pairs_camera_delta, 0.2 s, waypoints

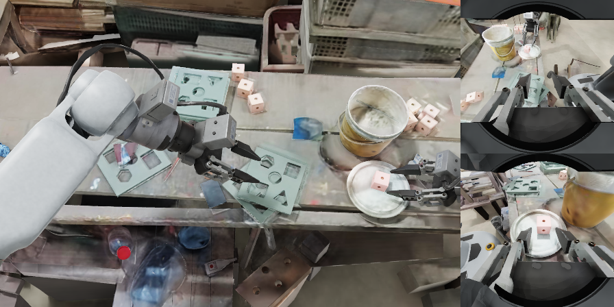R 340 60 923, -80 3 61, 33 -82 47, 50. L 44 27 794, 81 36 47, -9 86 -50, 45. Camera 860, 0 -50 -87

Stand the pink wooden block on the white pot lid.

R: position x=+23 y=-5 z=-40 rotation rx=+0.1 ry=+0.1 rz=+0.0 grip=+1 | L: position x=+0 y=+0 z=+0 rotation rx=+0.0 ry=-0.1 rz=+0.0 grip=+1
